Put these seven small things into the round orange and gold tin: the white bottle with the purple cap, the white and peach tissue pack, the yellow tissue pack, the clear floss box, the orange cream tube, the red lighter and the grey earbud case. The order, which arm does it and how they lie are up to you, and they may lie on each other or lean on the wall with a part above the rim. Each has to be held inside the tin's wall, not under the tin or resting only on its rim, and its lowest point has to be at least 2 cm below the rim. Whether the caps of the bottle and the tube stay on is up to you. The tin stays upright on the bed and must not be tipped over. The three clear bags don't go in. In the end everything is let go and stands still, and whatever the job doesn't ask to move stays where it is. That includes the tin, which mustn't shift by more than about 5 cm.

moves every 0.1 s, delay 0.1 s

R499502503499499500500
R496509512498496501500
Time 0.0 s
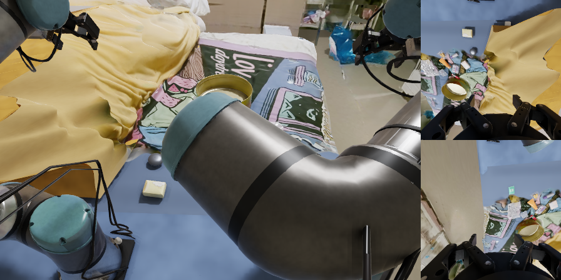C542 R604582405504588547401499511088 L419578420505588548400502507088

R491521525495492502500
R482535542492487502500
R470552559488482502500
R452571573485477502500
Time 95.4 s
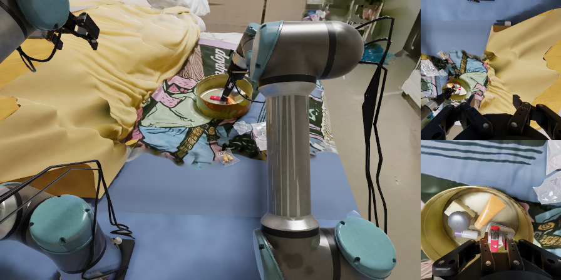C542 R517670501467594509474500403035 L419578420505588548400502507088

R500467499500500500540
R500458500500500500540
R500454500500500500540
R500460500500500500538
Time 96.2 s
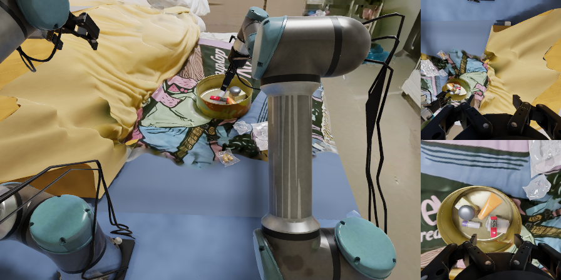C542 R517655501467594509474500403087 L419578420505588548400502507088

R500496500
R500497500
hold
hold
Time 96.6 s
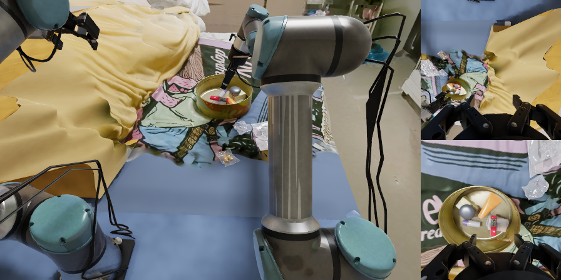C542 R517654501467594509474500403087 L419578420505588548400502507088

hold
hold
hold
hold
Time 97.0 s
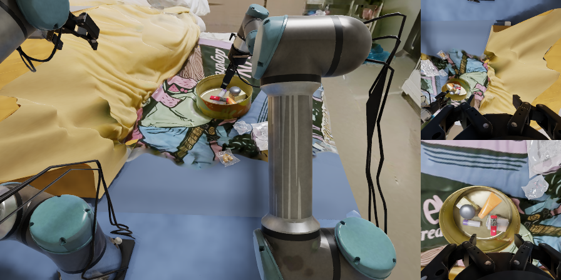C542 R517654501467594509474500403087 L419578420505588548400502507088

hold
hold
hold
hold
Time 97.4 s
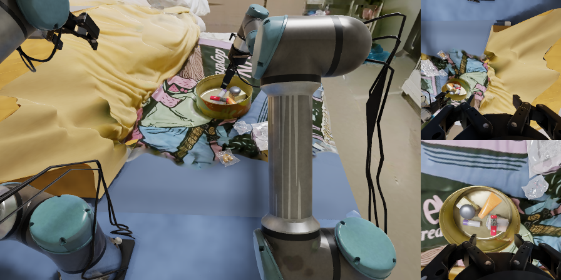C542 R517654501467594509474500403087 L419578420505588548400502507088

hold
hold
hold
hold
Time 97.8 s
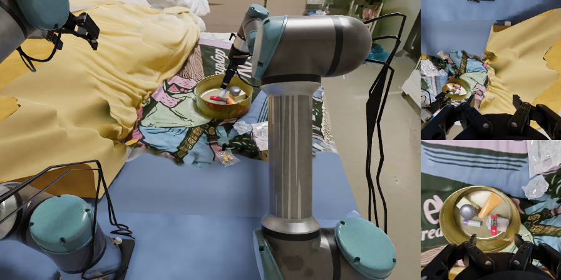C542 R517654501467594509474500403087 L419578420505588548400502507088

done
